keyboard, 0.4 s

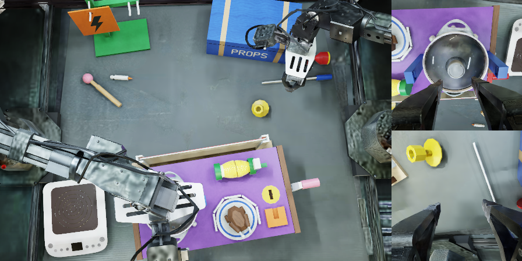R 234 854 315, -5 96 -27, 32 27 91, 55. L -62 715 5, 2 99 -12, -99 0 -16, 39. Camera 949, -1 98 21, 100 1 0

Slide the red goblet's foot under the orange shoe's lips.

R> d13 f1 w9 k1 e16 l1
